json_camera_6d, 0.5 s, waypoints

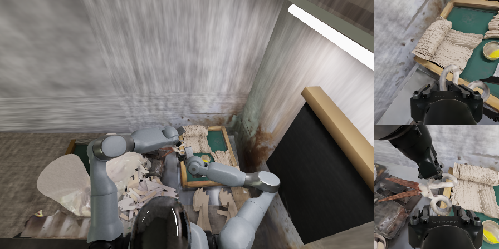R -30 196 1201, -23 -7 97, 95 -22 21, 52. L -60 120 1234, 13 20 97, 57 79 -24, 16. Camera 1231, 2 -65 -76
{"right": {"position": [-0.030, 0.196, 1.201], "rotation": [-0.198, -0.973, -0.115, 0.952, -0.219, 0.214], "gripper": 0.052}, "left": {"position": [-0.060, 0.120, 1.234], "rotation": [0.811, -0.585, 0.014, 0.571, 0.786, -0.236], "gripper": 0.016}}

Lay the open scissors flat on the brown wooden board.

{"right": {"position": [-0.030, 0.196, 1.201], "rotation": [-0.197, -0.973, -0.123, 0.951, -0.220, 0.216], "gripper": 0.012}, "left": {"position": [-0.070, 0.118, 1.236], "rotation": [0.728, -0.681, 0.074, 0.682, 0.710, -0.177], "gripper": 0.000}}
